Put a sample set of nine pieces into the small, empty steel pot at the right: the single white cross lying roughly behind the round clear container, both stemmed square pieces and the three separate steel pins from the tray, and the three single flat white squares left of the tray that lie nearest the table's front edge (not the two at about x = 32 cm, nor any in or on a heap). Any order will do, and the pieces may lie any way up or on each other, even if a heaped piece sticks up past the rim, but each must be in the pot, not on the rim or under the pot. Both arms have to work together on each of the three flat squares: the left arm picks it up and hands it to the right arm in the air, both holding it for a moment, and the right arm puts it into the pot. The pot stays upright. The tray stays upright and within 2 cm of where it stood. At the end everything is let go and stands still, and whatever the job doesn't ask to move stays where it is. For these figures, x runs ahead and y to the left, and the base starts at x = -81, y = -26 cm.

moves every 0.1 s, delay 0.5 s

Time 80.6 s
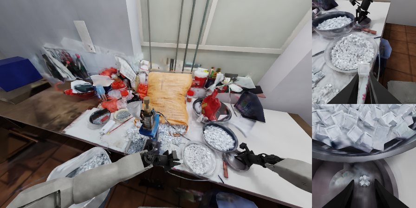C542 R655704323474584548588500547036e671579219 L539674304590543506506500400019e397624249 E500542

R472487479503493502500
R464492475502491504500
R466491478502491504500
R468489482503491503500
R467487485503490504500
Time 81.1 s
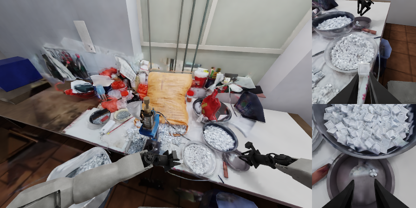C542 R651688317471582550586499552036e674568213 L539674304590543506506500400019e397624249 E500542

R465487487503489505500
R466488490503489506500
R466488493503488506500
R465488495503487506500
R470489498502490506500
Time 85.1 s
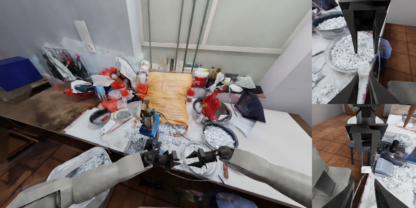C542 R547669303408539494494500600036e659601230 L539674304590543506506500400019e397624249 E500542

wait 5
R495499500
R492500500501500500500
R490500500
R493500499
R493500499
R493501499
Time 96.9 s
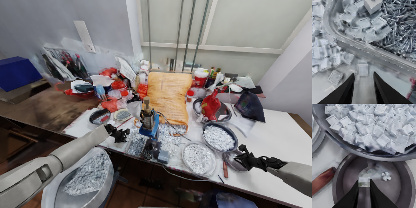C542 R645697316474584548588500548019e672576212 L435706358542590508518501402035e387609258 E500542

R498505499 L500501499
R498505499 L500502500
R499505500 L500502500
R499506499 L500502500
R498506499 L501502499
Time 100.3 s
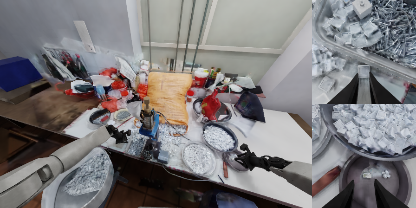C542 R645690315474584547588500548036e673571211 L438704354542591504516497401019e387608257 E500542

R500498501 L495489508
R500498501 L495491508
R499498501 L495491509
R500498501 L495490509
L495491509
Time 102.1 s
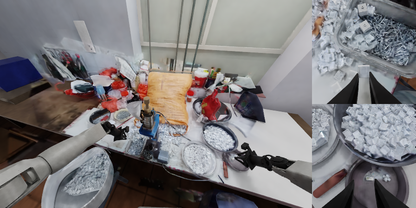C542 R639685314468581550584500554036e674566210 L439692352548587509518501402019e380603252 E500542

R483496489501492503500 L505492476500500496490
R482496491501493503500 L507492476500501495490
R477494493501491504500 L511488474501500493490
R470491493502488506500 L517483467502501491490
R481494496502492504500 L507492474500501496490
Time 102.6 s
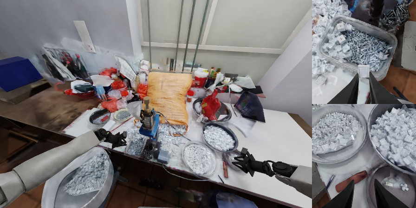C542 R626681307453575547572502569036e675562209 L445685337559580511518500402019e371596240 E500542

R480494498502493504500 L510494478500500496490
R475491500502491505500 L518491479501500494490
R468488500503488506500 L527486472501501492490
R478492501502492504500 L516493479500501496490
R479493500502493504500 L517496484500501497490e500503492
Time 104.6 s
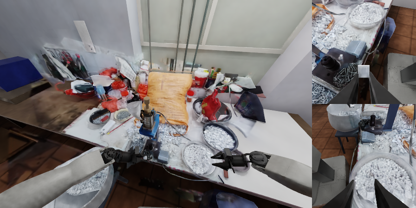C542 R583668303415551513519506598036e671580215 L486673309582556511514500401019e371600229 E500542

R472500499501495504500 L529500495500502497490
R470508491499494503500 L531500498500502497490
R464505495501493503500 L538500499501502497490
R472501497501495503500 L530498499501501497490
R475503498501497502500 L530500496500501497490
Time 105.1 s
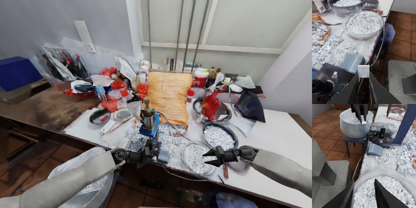C542 R569662306410543504505501600036e667589219 L502673307585552510512499401019e378611232 E500542

R475507498500497501500 L531501498500501498490
R470510497500497501500 L538502498500502497490
R476505497 L531499497500502497490e521518502
R484504497 L526498498501501498490e519516501
R491505499 L523501498501501498490
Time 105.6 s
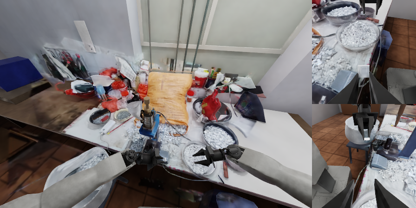C542 R557665304408540497497501600036e661600223 L515673306587548508510500400019e386619234 E500542

R491505499 L523502497
R491504499 L522501498
R492503498 L518500498500501498490
R496502498 L510499500
R499502499e497504497 L507501501
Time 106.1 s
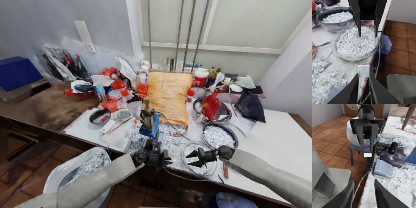C542 R548669303408539494494501600036e657606225 L528673305589545507508500400019e394627236 E500542

Re498503497 L508500499
R499501498 L510500499
R500503496 L511500498
R500503496 L510500499500501499490
R500502497 L509501500
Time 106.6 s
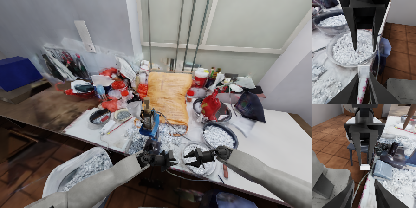C542 R545669303408539495494501600036e656608226 L534674304590543506507499400019e399630237 E500542

L506501500
L504500499
hold
hold
hold
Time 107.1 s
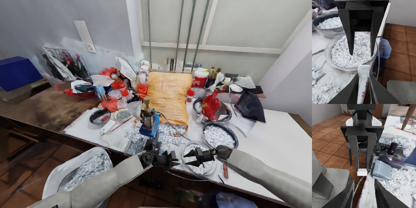C542 R545669304408539495495500600036e655608225 L538674304590542506507499400019e401632237 E500542

hold
hold
hold
R497502499
R494504498
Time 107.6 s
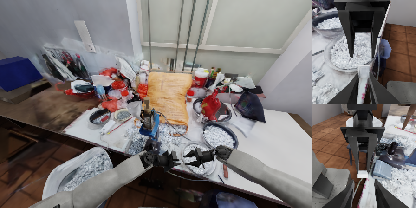C542 R545670303408539495495500600036e655609225 L539674303590542506507500400019e402632238 E500542

R492504497
R494502498
R495501500
R495502501
R493502500
R493501500
R496500501
R499499501
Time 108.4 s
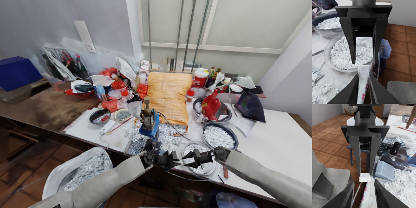C542 R542671302408539494494501600036e654610225 L539674303590542506506500400019e402632238 E500542

hold
hold
hold
R500498501
hold
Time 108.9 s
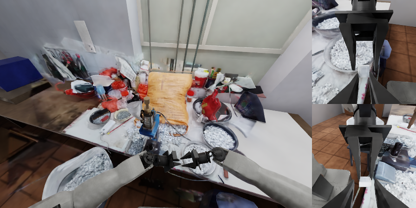C542 R540673302408539494494501600036e653612226 L539674303590542506506500400019e402632238 E500542

hold
R500498501500499500465
R501497501500499500465
R501497500500500500479
R501498500500500500483
R500498500500500500483
R500497501500499500483
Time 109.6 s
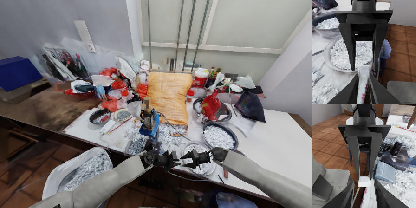C542 R540673302408539494494501600022e653612226 L539674303590542506506500400019e402632238 E500542

R500498500
hold
R500498500
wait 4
L499499500500500500518
L499499500500500500518
L500499500500500500516
hold
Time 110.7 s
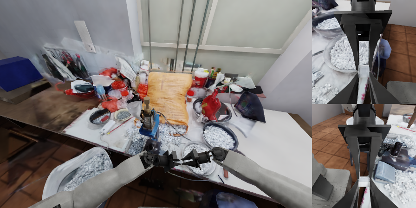C542 R540673302408539494494501600019e653612226 L539674303591542505506500400019e402632238 E500542

hold
hold
hold
hold
hold
R510495501 L489494499
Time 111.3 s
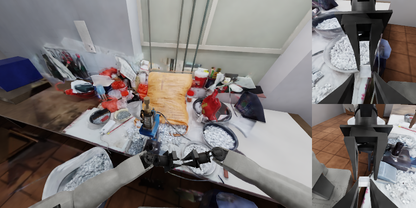C542 R540673302408539493493501600019e653611226 L539674303591542505506500400035e402632238 E500542

R520490501 L479490499
R532491501499503498490 L468489498
R539492503499505497490 L461490500500499502500
R538494501499504497490 L462492498499499503500
R536502497498506496490 L462495499499499504500
R535505497497509495490 L462498500499498504500
R536507496497511494490 L460500502499497505500
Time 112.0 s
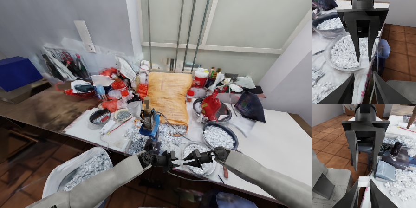C542 R546670303408539494494501600019e656608224 L534671303591542505506500400035e397629237 E500542

R524505496498507495490 L473500500499498504500
R525506497497507495490 L473500500499499504500
R528505499497509495490 L470499501499499504500e485484489
R534507497497510495490 L463498502499498504500e482480487
R526507495497506495490 L472502501499498504500
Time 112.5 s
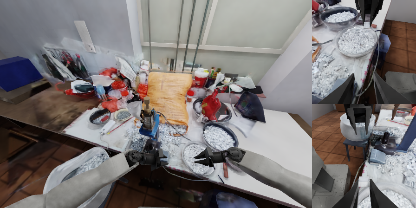C542 R563670304411545506508503600019e663596219 L515669305588547508509499400035e386619233 E500542

R525506497498507496490 L473503499499498504500
R528505500498510495490 L470500499499498504500
R534507497497511494490 L463500500499498505500
R526506495497506495490 L470500502499498504500
R525506497497506496490 L472499502499498504500
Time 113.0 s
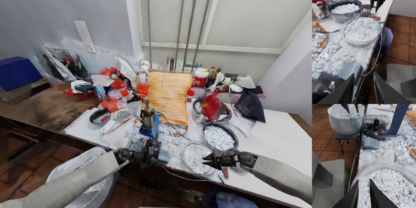C542 R576673302416553515521506598019e668587215 L500669307584553511513500401035e378611229 E500542

R528507499497509496490 L470499502499498504500
R534508497497511494490 L462500502499498505500
R527506496497507495490 L471500502500499504500
R526506496497507495490 L472500504499498503500
R529507498497509495490 L470501505498496504500
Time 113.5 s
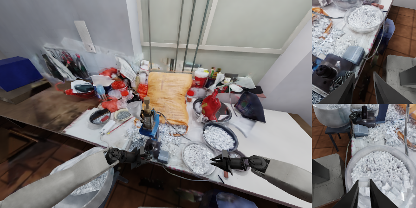C542 R588675304423558526535506593019e672578212 L488670308580559512516499401035e371602227 E500542

R535509496497511494490 L463502506498495505500
R526507496497507496490 L471501505500497504500
R526506497497507496490 L473502510499495504500
R530507499497509495490 L472504514497493505500
R535509497497511494490 L467504517497491506500
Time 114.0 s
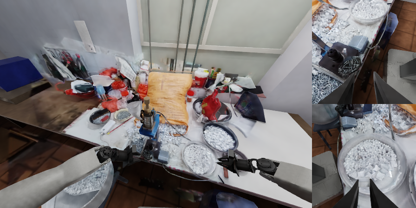C542 R601677304432564536550505586019e673571210 L474670309576563514519498402035e367594225 E500542

R526507496497507495490 L475503513499494504500
R526507499497507495490 L478502516498493504500e501501498
R531508504497509495490 L479505521497490505500
R536510505496511495490 L478508524496488505500
R537512507496511495490 L483511520495489504500
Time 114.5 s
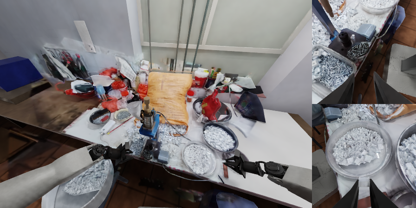C542 R615680304444570543564504577019e674566209 L460672315569570519529497404035e364589224 E500542

R535512510496511495490 L486507525497489503500
R535511514496511495490 L488505528498488503500
R520507509497507497490 L494502518499493501500
R517505514498506498490 L494503520498492502500
R521508519497508498490 L491506525497489503500
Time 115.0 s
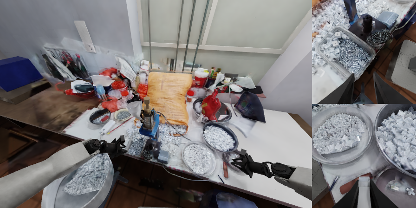C542 R630684306457577547575502566019e675564209 L448675325558577526545496411035e365590225 E500542

R524509520497508498490 L492506528497488503500
R518507517498506499490 L494504530497488502500
R513505513498505499490e496517499 L491506533496486503500
R509503510499504499490e497514499 L492505528498488503500
R505505501 L495504528498489502500
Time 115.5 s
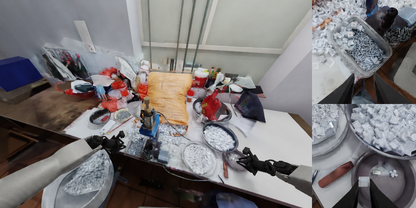C542 R643690311469582547584501554019e674567209 L441679336548582532560496420035e368596228 E500542

R502512489497501500490 L493507530497487503500
R499509490 L491507527497488503500
R500502498 L497508527497489501500
L495512528497488502500
L491514528497488503500e517510523
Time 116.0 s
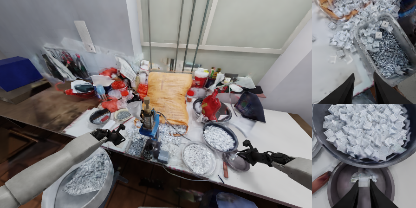C542 R650689321475583550588499547019e673573211 L437682350536586537575497434035e375606234 E500542

L500517519498493501500e513505520
L500516514499496501500
L495516513500496501500
L499517508499497500500
L501513506500498500500
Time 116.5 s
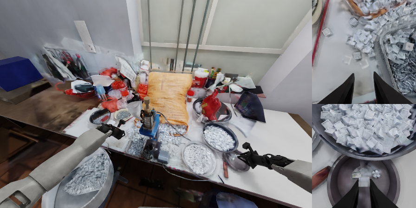C542 R650692318474584548588500547019e673574210 L431689364521589539589500454035e384614241 E500542

L502506504e499494508
L502505502e496491508
L499503502
L493500506
L495504503
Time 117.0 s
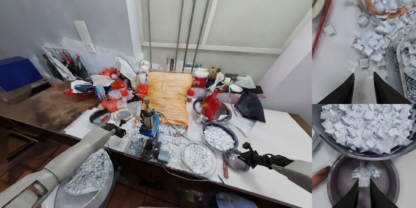C542 R650692318474584548588500547019e673574210 L429697368518591538591500459035e388616247 E500542

L499506501
L500506501e499494506
L503504500e497492507
L501499501
L496494505
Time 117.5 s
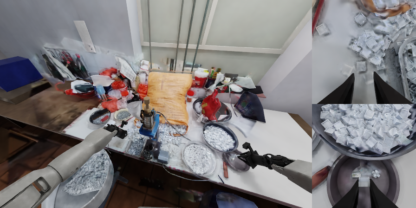C542 R650692318474584548588500547019e673574210 L430700368518590539591500459035e389616249 E500542

L495494504
L497497502
L498499500
hold
hold
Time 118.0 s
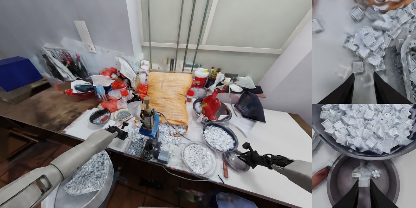C542 R650692318474584548588500547019e673574210 L431703368518591538591499458035e389615250 E500542

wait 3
R501501499 L500500501499499500500
R503504498 L500502501
R503505498 L500503501500498500500
R502506498 L502503501
R502505498 L505504500499499500500e501497506
R502505498 L505506499e500495507
R501506499 L502504501
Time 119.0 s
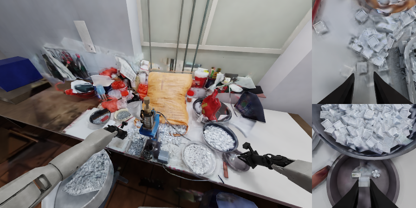C542 R651692317475584548588500547019e672575210 L430703368517591539591500459035e388614251 E500542

R499507499 L500501504
R498506499 L501500503
R498505500 L503503500
R499505501 L504504499
R499504501 L504504500e499495505
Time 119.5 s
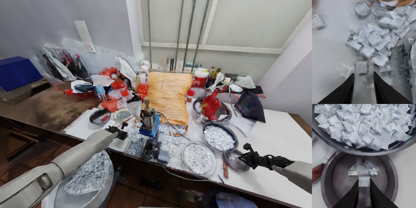C542 R653695317475584548588500547019e672577210 L430706368516591538592500461035e389614252 E500542

R498505500 L504503500e498494506
R498506500 L502500501
R499505501 L501498502
R498504501 L500502499
R498503502 L500502499
